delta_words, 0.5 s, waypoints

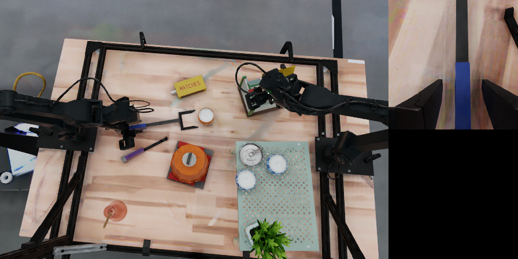R 237 886 380, -27 77 58, -90 0 -43, 37. L -198 978 264, 52 85 9, 17 0 -99, 36. Camera 1005, 1 97 25, 100 -1 0

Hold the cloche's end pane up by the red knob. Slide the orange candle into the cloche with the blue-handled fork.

R tipaway 0 close 1 L right 4 down 10 away 1 tipaway 0 close 1
